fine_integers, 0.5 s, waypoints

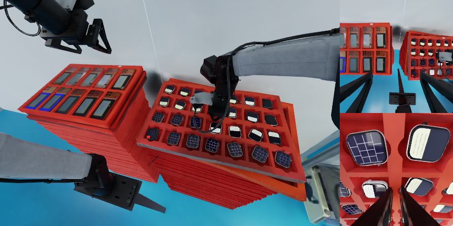R 333 8 3, -1 9 -100, 100 3 -1, 18. L 279 363 307, 47 3 -88, 3 -100 -1, 98. Camera -19 30 465, 57 27 -77, 27 -95 -14
33331,797,317,-21400,-21991,-884,1801,27867,36285,30744,-30279,-444,-7506,9820

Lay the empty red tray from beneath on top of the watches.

33159,597,6114,-21428,-21952,-818,0,28024,35446,29898,-30279,-444,-7508,9820
